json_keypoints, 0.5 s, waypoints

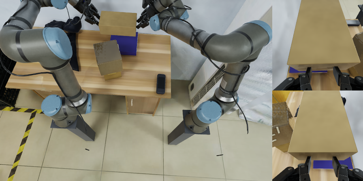R 560 -21 284, 2 64 -77, 100 -4 0, 51. L 569 234 284, -3 -63 -77, -100 3 0, 50. Camera -306 -23 1065, 44 0 -90, 4 -100 2
{"right": {"points": [557.1, -97.7, 375.9, 524.7, -19.5, 283.8, 595.4, -22.2, 283.8]}, "left": {"points": [572.3, 310.2, 376.4, 534.3, 235.2, 283.9, 604.2, 232.8, 283.6]}}

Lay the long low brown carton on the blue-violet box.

{"right": {"points": [569.6, -99.8, 344.3, 537.1, -21.3, 252.5, 607.5, -23.8, 252.4]}, "left": {"points": [584.7, 304.6, 346.0, 546.4, 229.3, 253.8, 616.7, 226.8, 253.5]}}
